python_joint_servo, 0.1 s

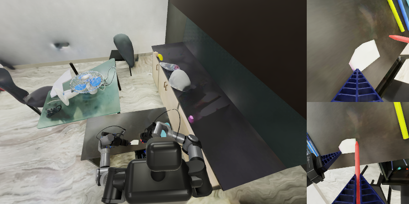R joints -60 -24 51 -93 -62 73 -5, 347 99 106, 9 46 -88, -28 -84 -47, 8. L joints -18 29 10 -79 64 86 120, 373 226 14, 20 -62 -76, -43 -75 50, 0. Camera -101 28 1259, 62 -4 -78, -6 -100 0
right.servo_j([-1.045, -0.417, 0.898, -1.627, -1.080, 1.273, -0.091])
right.gripper.move(0.008)
left.servo_j([-0.320, 0.499, 0.174, -1.378, 1.125, 1.506, 2.103])
left.gripper.move(0.000)

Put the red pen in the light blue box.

right.servo_j([-1.095, -0.540, 0.928, -1.816, -0.995, 1.368, -0.081])
right.gripper.move(0.000)
